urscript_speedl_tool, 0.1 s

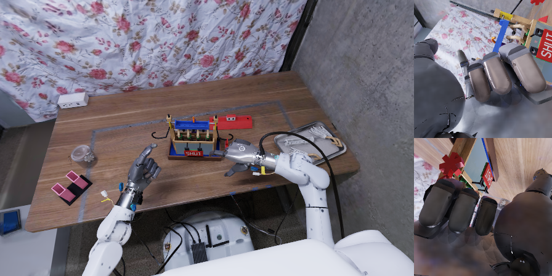R 56 736 382, -47 87 17, 58 45 -68, 84, tips -56 -108 238, -59 -208 243, -20 -140 138, -1 -142 133, 16 -150 128. L -185 605 370, 73 -61 31, 17 60 78, 31, tips -86 141 213, -85 185 218, -43 153 124, -25 150 119, -9 162 112. Camera 878, 0 83 57, 100 0 0

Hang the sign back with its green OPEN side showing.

speedl(in_tool([-0.023, -0.069, 0.040, -0.02, 0.49, -0.49]), a=5) # right
rq_move(17) # right
set_thumb([0.000, 0.000, 0.000]) # right
set_index([0.000, 0.000, 0.000]) # right
set_middle([0.000, 0.000, 0.000]) # right
set_ring([0.000, 0.000, 0.000]) # right
set_little([0.000, 0.000, 0.000]) # right
speedl(in_tool([0.000, 0.000, 0.000, 0.00, 0.00, 0.00]), a=5) # left
rq_move(166) # left
set_thumb([0.000, 0.000, 0.000]) # left
set_index([0.000, 0.000, 0.000]) # left
set_middle([0.000, 0.000, 0.000]) # left
set_ring([0.000, 0.000, 0.000]) # left
set_little([0.000, 0.000, 0.000]) # left
